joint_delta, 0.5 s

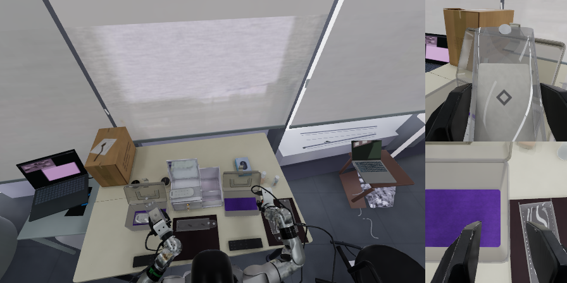R joints -36 -68 7 3 100 66 -32, 341 -270 125, 64 -1 -77, -3 -100 -1, 37. L joints -4 50 -14 -46 -48 17 77, 289 249 185, 85 53 1, 53 -85 4, 55. Camera -46 6 1071, 65 -4 -76, -7 -100 0

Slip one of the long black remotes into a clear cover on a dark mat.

R500502489502494511496499 L322307578630498711650483
